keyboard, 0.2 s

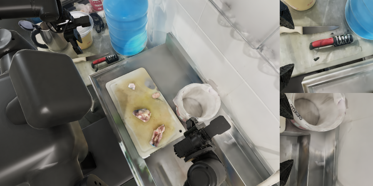R 275 743 127, 50 81 31, 52 1 -86, 85. L -349 852 639, 12 99 3, 21 0 -98, 76. Camera 1080, 0 93 38, 100 0 0

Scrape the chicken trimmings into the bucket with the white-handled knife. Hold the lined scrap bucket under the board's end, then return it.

R> d3 f2 w8 k1 j1 x1 L> a21 f13 w15 k1 j2 x1
